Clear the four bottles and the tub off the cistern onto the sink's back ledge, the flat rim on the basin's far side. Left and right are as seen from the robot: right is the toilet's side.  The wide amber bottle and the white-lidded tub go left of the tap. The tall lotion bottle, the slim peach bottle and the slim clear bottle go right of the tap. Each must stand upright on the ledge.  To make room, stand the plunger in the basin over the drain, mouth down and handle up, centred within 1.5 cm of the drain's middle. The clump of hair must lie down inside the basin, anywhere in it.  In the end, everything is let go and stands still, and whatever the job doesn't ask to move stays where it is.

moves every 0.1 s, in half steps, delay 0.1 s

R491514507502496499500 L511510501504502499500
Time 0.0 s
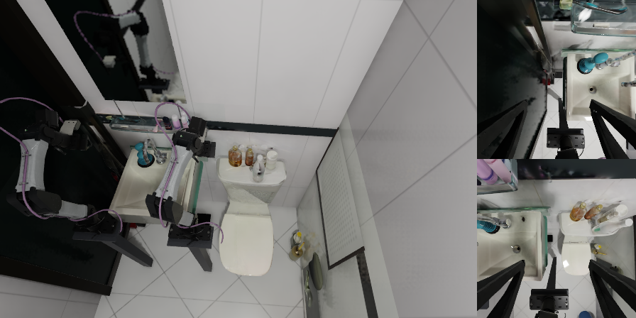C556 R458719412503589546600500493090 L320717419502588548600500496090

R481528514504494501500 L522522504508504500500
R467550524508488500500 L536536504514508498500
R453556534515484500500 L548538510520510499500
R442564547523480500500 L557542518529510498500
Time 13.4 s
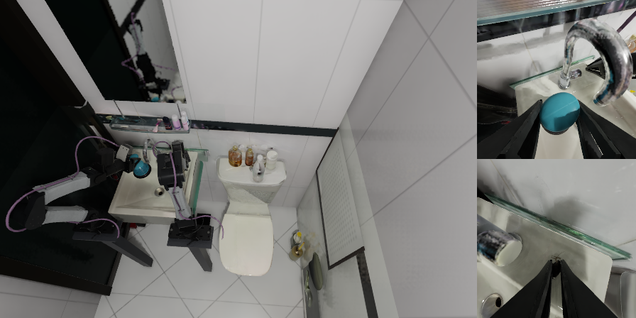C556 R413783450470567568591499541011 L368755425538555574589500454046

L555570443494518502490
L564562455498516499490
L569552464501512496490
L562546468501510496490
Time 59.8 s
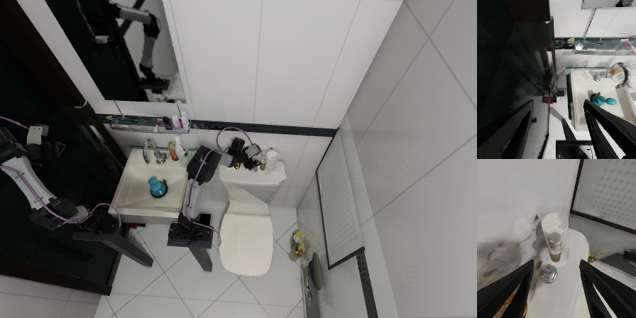C556 R528780443576557532539499408065 L307700405505567574600499494072

R532510526502494501500
R518508522501494502500
R515510517501494502500
R512510515501494502500
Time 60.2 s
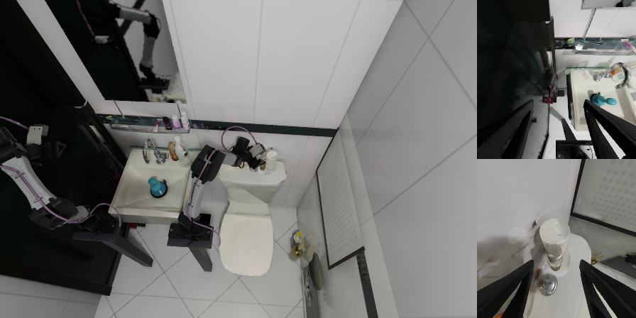C556 R533781446576557532539499408065 L307700405505567574600499494072

R512510515501494502500
R512510513501494504500
R510508512501494504500
R510508514501494504500
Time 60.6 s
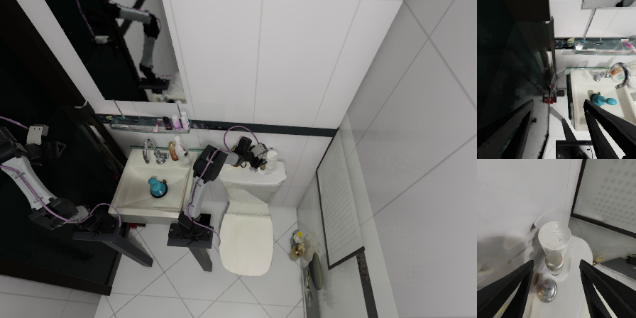C556 R536782447576557532540499408065 L307700405505567574600499494072

R508508514501494502500
R506510513499494502500
R501510510499494502500
R498508507501494504500
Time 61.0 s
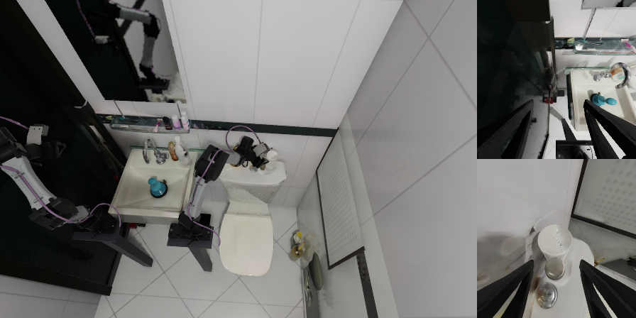C556 R538783448576557532540499408065 L307700405505567574600499494072

R495506505501494504500
R495504505501494504500
R495504505
R495504505
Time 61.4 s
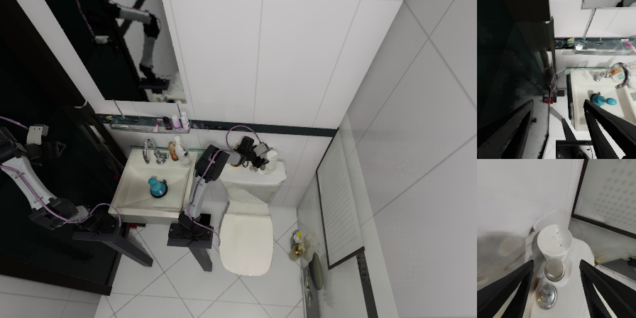C556 R538783448575557532540499408065 L307700405505567574600499494072

R497502505
R497502503
hold
hold
